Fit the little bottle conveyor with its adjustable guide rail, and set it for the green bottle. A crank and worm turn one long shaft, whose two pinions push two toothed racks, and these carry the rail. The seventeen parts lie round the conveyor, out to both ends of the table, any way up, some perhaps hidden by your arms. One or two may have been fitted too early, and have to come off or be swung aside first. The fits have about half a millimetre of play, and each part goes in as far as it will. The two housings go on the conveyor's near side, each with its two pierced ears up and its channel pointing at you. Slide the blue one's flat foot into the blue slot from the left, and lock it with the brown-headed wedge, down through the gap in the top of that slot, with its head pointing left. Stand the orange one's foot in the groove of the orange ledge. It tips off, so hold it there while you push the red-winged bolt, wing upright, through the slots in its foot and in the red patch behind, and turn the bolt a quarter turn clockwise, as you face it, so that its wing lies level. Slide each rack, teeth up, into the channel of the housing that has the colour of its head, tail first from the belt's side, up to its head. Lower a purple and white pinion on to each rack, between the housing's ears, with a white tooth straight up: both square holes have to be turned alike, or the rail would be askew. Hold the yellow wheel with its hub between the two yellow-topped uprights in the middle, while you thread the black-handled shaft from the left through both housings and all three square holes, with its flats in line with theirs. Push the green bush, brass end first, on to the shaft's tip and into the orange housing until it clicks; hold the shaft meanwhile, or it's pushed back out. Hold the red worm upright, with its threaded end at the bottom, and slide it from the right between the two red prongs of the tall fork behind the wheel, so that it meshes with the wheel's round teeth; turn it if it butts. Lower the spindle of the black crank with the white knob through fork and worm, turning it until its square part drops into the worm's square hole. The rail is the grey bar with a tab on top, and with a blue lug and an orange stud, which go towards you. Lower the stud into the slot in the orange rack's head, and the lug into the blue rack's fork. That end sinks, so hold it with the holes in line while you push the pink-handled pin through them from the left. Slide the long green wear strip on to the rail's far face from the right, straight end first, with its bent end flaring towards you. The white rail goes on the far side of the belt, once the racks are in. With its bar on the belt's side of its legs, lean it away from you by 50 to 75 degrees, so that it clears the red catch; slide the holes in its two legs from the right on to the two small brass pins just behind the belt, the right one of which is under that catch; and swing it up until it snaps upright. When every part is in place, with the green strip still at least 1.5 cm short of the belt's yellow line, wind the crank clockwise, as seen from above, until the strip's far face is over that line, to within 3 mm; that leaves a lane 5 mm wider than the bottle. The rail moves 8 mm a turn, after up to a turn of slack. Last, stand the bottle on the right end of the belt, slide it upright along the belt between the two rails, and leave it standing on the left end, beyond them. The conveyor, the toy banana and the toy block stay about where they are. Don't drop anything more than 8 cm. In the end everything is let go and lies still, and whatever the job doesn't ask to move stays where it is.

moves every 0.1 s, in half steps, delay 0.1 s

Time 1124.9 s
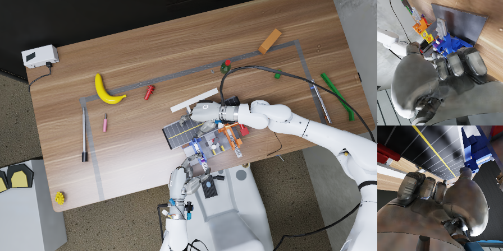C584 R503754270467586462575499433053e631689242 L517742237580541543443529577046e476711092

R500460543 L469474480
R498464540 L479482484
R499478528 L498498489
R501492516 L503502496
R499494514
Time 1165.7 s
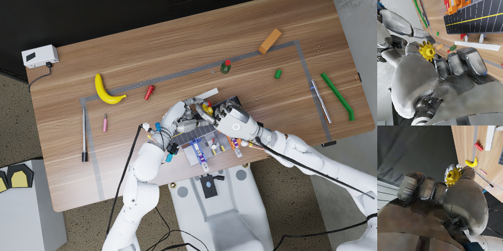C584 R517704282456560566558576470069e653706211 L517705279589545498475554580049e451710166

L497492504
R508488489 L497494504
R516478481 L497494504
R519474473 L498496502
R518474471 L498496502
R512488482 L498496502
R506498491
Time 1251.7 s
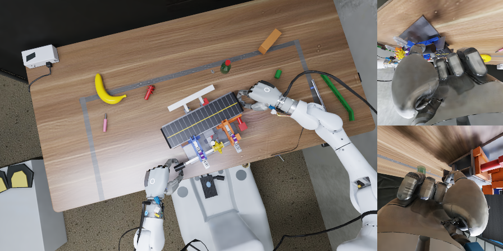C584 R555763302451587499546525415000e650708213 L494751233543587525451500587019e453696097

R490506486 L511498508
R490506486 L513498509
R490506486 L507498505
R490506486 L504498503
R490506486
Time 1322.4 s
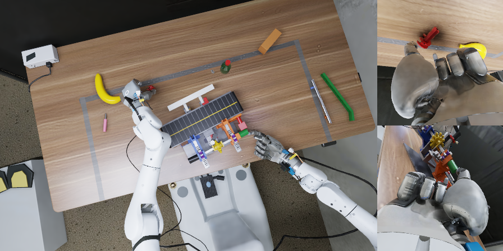C584 R566755265410459516534412467034e668704168 L456771316525596514412517545056e468709191

hold
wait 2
L506512501
L507522503500500502500
L510528500
L512524500500500502500
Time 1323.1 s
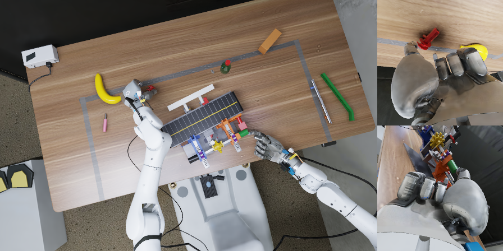C584 R566755265410459516534412467034e668704168 L457773316525596515412516545056e469709191

L510516502
L508516500
L508516500
L506518501
L506520501
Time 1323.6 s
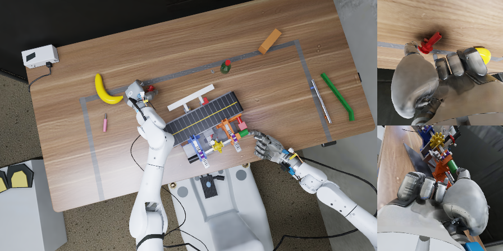C584 R566755265410459516534412467034e668704168 L458776317524596515412515545056e471710191

L504512499500500500460
L504504501500500500460
L502502500500500500467
L502502498500500500477
L502502498500500500477
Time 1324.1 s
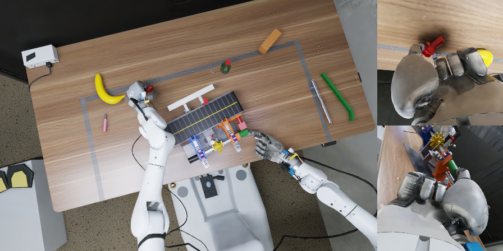C584 R566755265410459516534412467034e668704168 L459778317524596515412515545026e473710192

L500504498498500500477
hold
hold
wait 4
R496452509507498495500 L503472496500498498490
R492406519514498488500 L505444497501498496490
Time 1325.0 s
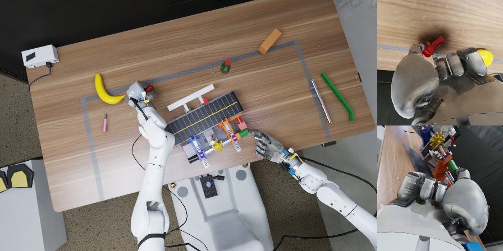C584 R566753265409461515532411467034e669702168 L459777316525596514412516544026e472710192

R492390521516498489500 L511436498502500488490
R493412513514498492500 L513446496502500480490
R496426509512498492500 L509454494500498478490
R497448507507500493500 L505470495501498486490
R497446507507500493500 L507472495501498486490
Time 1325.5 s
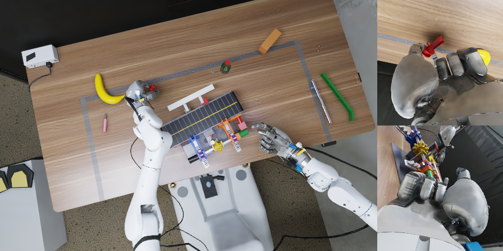C584 R565733270406467510526414457034e674694171 L463767315537592513414528543026e468709190

R496438509507500493500 L514472490500498480490
R495422513511498494500 L514468490500496478490
R496446509509498496500 L507478493501496484490
R496446511509500494500 L511478494501498484490
R493438513512500492500 L516474491500498480490
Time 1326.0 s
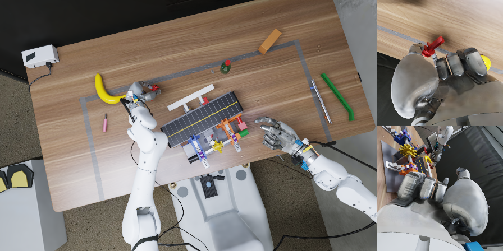C584 R564719272405471508521415451034e676688172 L467761313551585513419542541026e466709189

R491420515516498491500 L516468491500498478490
R494444511509500494500 L507476493501498486490
R493444515514500492500 L510478492499498484490
R490438519519500487500 L516474489498498477490
R487424524525498486500 L516466491501496476490
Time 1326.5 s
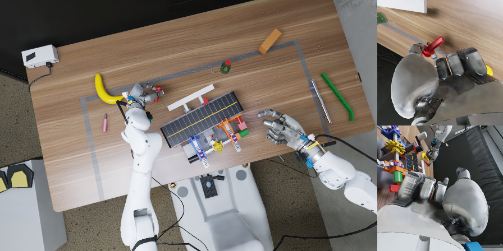C584 R562704277402480505513420441034e677685176 L472755310567573513429558539026e464709188

R482422529529498485500e498494534 L521462488500496469490
R481426533534500482500e496496540 L530458483499496465490
R479430535538500481500 L532456484499496463490
R477442534540498481500 L534454484499498461490
R479458535538498483500 L532456484499496461490
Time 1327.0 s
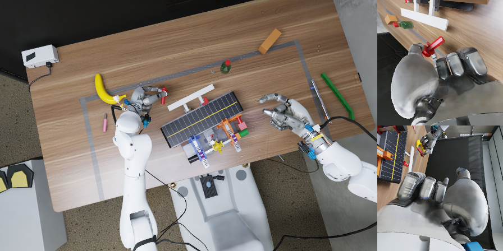C584 R557687284400495500503440420034e676682185 L479745306586549514449578536026e464709186

R481470535536500482500e490498543 L532458484499496463490
R480474533536500482500e486506540 L534458482499496463490
R480472533536500484500 L536458482497496461490
R478470528538500485500 L534458482499496461490
R477474524538500483500e487502538 L536458482499498461490
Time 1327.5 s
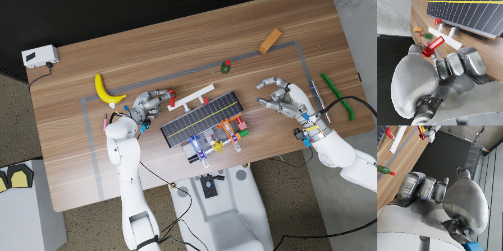C584 R553681292401510501496469405034e674680196 L487735301597518517477592533026e466712185

R476478520538498483500e486518532 L536458482497498463490
R476470520537498487500 L536458482497496463490
R473466515539498487500 L536456482499496461490
R473468511539498487500e479538525 L530462481497494463490
R484478507522498494500e482554507 L505480485494494478490e461494468
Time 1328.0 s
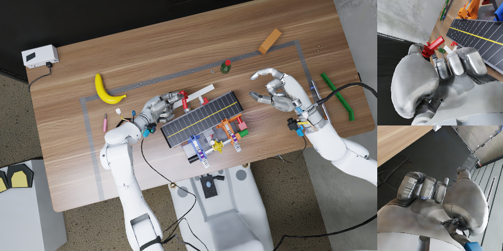C584 R547677295403523505495500400034e671681203 L497725298598488517506594532026e467714183

R486478508517500497500 L499482484494494478490e479502474
R485480503523500494500 L503482486496494479490
R483480503524498492500e482532511 L510484490498496479490
R489488502513498496500e485534503 L505496493498498487490
R493488503510498500500 L505494495500498490490
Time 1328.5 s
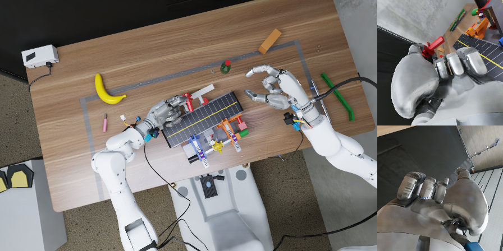C584 R543672296404528509497520402034e667689206 L501719295593469520524592530026e464715178

R492490500511498498500 L507488495500498488490e494504487
R492492500511500496500 L509488494498498487490e493504484
R490492498511500496500 L501498494497496493490
R492494499511498498500e489520502 L499496496499496494490
R492492499509498498500e489520502 L507490495500498490490
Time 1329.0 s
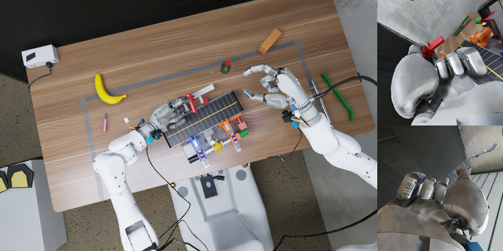C584 R541671295405530510498528404034e666692207 L502717293590461522532590529026e464716176

R494492501509500498500 L509488496500500490490e487500485
R496492501 L505494497e482496486
L488508500
L487506502
L494500501
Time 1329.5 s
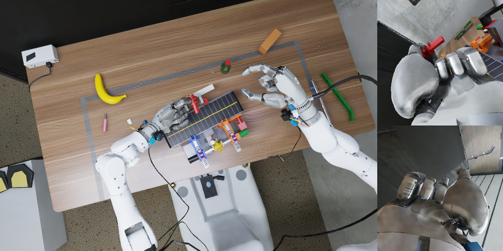C584 R540669295406531512499533406034e664694207 L504715292587457522537588529026e463716174

L494498501
L494498501
L494498501
L494498501
L494498501
L496498501
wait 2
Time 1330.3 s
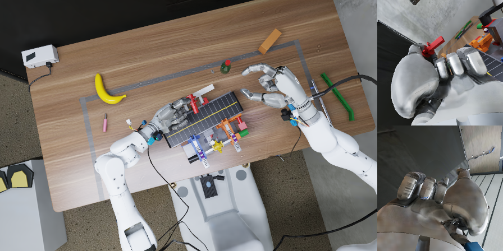C584 R540669296406531512499533406034e664694208 L504715292587457522536588529026e464717174

R489492496515498495500 L513482494499498484490
R475482491531496490500 L527466487498496469490
R469478490537494489500 L545464478497498461490
R469480490537494489500 L549468477496500458490e535532468
R471486490537494489500 L545470480495498460490e520526461
R472488488537492487500 L532484482493498470490
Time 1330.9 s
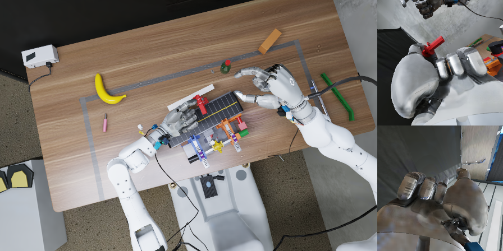C584 R533666292408536518508560420034e660695213 L511703289569432525561573530026e471723170

R474492489537492487500 L517498487497498483490
R473492491537494487500 L511500494499500494490
R474498489537494487500 Le470492484
R474500485537492487500 Le460488484
R476506485535492486500 L496510497
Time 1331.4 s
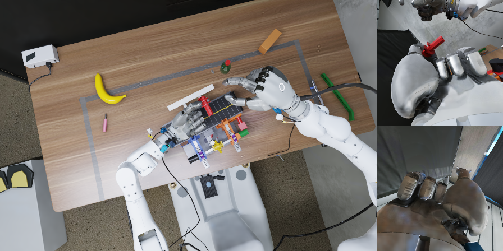C584 R527666289412541524521579443034e656695219 L514702288563427527567568529026e472725166

R476508485535492486500 L496508499
R479512484535490486500 L502502498
R479516482535490486500 Le477490492
R481520484535490486500 Le473488491
R481522480536490484500 L500504498
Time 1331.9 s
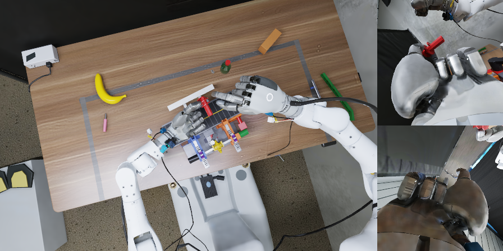C584 R521671284415544530536589472034e652694224 L513703288563427527567569529026e468723164

R487524483536490484500
R489524482536490484500 L504498499
R495532483534492482500
R499534482534490482500 Le484492497
R512542482534490482500 Le482490497
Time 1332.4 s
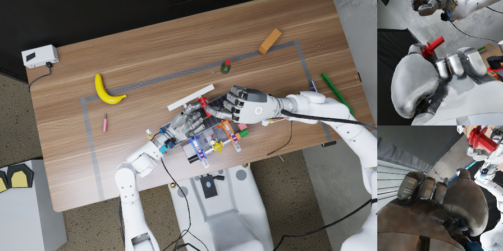C584 R518680279419546537551586504034e650691228 L513703288564428527566569529026e466722164

R521548486532492480500
R527552487528494481500
R527544487523494484500
R524538490517494487500
R518526491512496490500
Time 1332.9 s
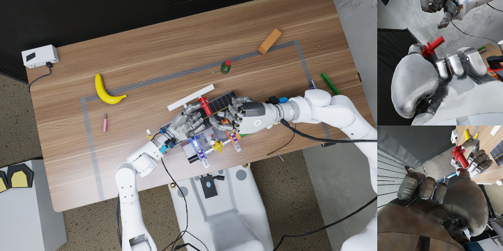C584 R523692276424549544563573528034e653687228 L513703287564428527566569529026e463721163

R502522498507498493500
R493518503505498497500
R491516504 Le490494498
R493512505502498498500 Le488494498
R493510505
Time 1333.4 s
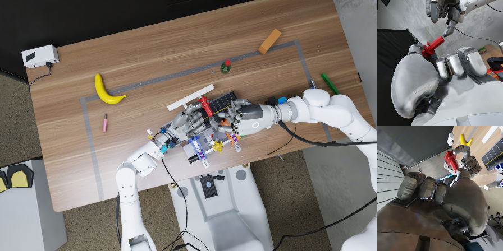C584 R524698276426550545566568533034e653687228 L514703287564428527566569529026e463721163

R491508504504500499500
R493510503
R493510503502498498500
R496506499
hold
